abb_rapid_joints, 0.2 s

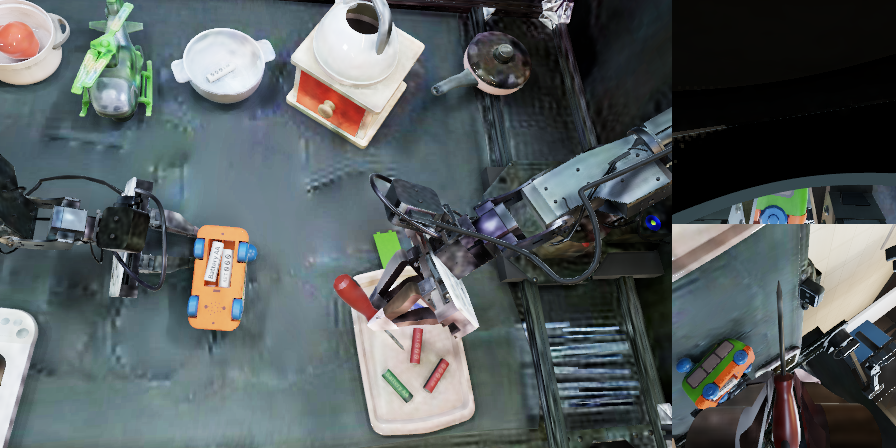R joints 24 -22 53 17 4 28, -161 -143 166, -36 73 -59, -81 6 58, 15. L joints -7 25 58 -7 -59 11, -36 59 14, -4 -91 -41, 98 -12 16, 22. Camera -253 3 713, 33 -18 -92, -7 -98 17
T_ROB_R: MoveAbsJ [24.1,-22.4,53.3,16.8,4.4,27.9], vmax, fine, tool0;
T_ROB_R: g_MoveTo 14.8;
T_ROB_L: MoveAbsJ [-7.1,25.2,58.0,-6.5,-59.1,11.5], vmax, fine, tool0;
T_ROB_L: g_MoveTo 21.8;

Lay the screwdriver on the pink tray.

T_ROB_R: MoveAbsJ [24.3,-21.3,53.6,16.1,4.5,28.5], vmax, fine, tool0;
T_ROB_R: g_MoveTo 0.0;
T_ROB_L: g_MoveTo 0.0;
